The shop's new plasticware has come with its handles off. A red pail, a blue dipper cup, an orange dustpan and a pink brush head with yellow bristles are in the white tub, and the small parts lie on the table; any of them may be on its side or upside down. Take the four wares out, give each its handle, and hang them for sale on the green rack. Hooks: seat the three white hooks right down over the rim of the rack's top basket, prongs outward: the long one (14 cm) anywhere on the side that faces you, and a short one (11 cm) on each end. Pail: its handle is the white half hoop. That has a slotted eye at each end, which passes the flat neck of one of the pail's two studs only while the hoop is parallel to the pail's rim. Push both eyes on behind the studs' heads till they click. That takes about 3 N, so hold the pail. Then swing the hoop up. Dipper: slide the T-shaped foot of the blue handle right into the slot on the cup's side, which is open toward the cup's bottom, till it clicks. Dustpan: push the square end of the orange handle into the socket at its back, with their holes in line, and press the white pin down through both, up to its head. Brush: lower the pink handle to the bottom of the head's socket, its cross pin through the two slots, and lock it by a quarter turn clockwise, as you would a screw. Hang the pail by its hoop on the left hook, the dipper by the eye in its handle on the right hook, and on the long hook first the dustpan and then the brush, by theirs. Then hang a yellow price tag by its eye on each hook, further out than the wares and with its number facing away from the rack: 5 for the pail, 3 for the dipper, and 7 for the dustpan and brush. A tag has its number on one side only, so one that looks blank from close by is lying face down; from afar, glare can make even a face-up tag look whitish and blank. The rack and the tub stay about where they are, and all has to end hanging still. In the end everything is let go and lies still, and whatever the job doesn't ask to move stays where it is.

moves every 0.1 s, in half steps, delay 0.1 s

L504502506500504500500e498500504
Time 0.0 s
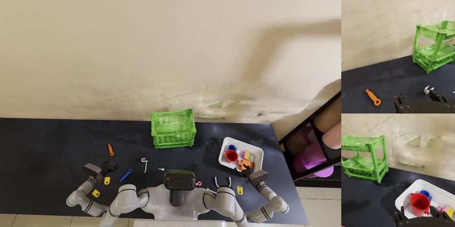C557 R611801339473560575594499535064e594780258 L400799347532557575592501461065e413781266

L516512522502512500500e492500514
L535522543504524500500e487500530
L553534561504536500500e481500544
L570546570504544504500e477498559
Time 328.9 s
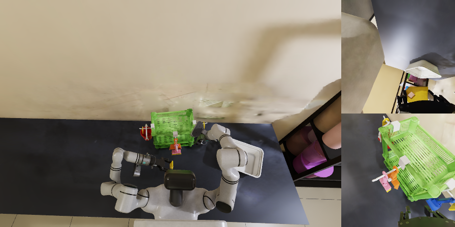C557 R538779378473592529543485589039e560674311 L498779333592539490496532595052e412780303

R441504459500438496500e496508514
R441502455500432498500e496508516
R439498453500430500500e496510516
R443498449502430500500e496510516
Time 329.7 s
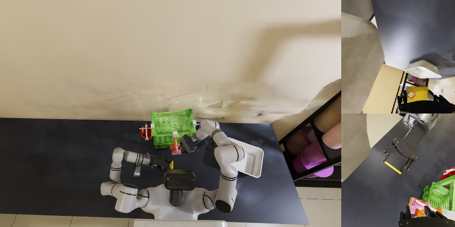C557 R514777359459591497447479582039e560677316 L498779333592539490496532595052e412780303

R465486445506434510500e498510514
R471486449506438512500e498508512
R475486453504444512500e498510512
R479486458504450510500e498510512
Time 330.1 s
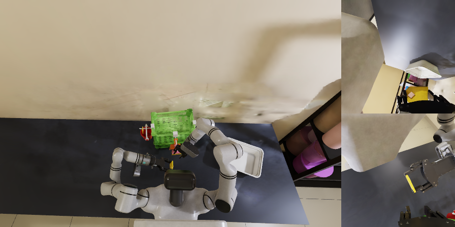C557 R506773348457588481417469547039e559679319 L498779333592539490496532595052e412780303

R485488462504454510500e498508510
R487488468504462510500e498506508
R491492474502470508500e500506506
R494494480502478506500e500504506
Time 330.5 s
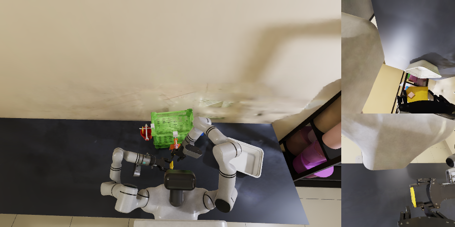C557 R503770342457586472410462521039e559680321 L498779333592539490496532595052e412780303

R500498488500488504500e500502504
R500500494e500502502
hold
hold
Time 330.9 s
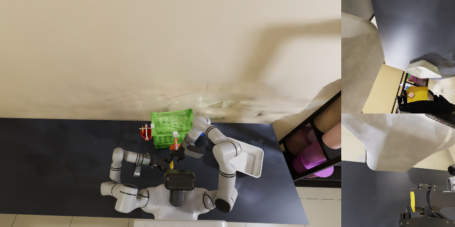C557 R502769339457585468410459511039e559681321 L498779333592539490496532595052e412780303

hold
hold
R498510498502500500482
R496516496502500500482
R494516494500498500487
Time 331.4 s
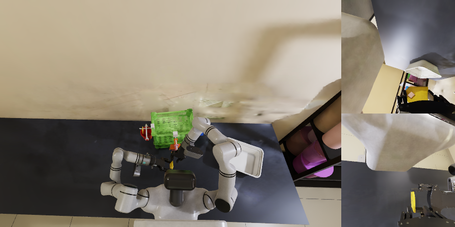C557 R502771339457585469410459511028e559681322 L498779333592539490496532595052e412780303

R494512496
R494512496
R494512494
R494512494
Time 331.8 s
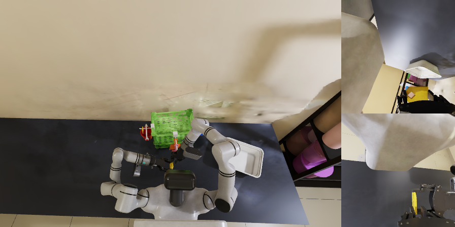C557 R501773338458585468410459510021e558681322 L498779333592539490496532595052e412780303

R494510494
R494510496
R496510496
R496508496
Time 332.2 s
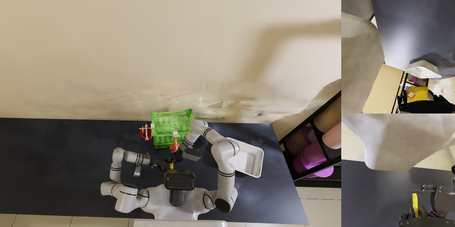C557 R500775337458585468410459510021e558682322 L498779333592539490496532595052e412780303

R496508496
R494508496
R496508496
R496508496
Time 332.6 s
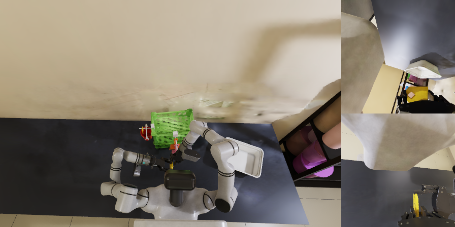C557 R499777337458585468410459510021e557682323 L498779333592539490496532595052e412780303

R496508496
R496506496
R496506496
R496508496
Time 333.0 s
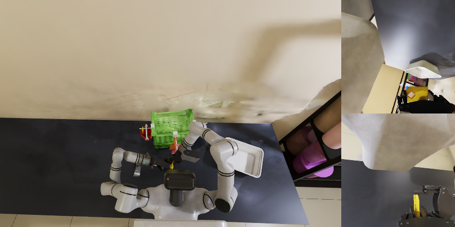C557 R499778336458585468410459510021e557682323 L498779333592539490496532595052e412780303

R496506496
R498504498500500500479
R498502498500500500479
R500500498500500500489
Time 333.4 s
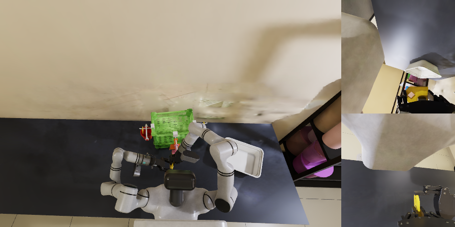C557 R498779336458585468410459510008e556682323 L498779333592539490496532595052e412780303

hold
hold
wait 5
L500500500500498500514
L500500500500498500513
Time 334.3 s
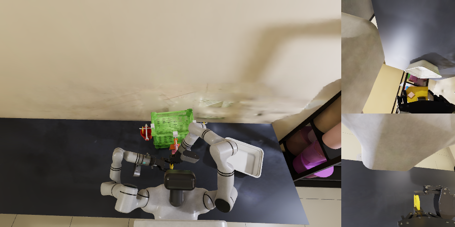C557 R498779336458585468410459510004e556682323 L498779333592539490496532595053e412781303

L500500500500500500511
hold
hold
hold
